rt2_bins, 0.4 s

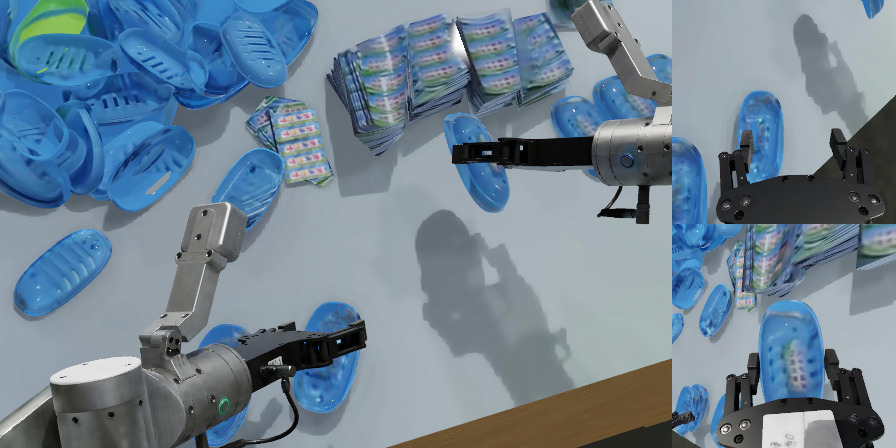R 498 -206 102, 55 51 -67, 4 -81 -59, 58. L 370 5 93, 34 -65 -68, -40 -76 52, 69. Camera 119 64 816, 44 -13 -89, -28 -96 0

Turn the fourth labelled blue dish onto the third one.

0 121 163 138 181 124 125 192 142 129 142 72 146 134 0
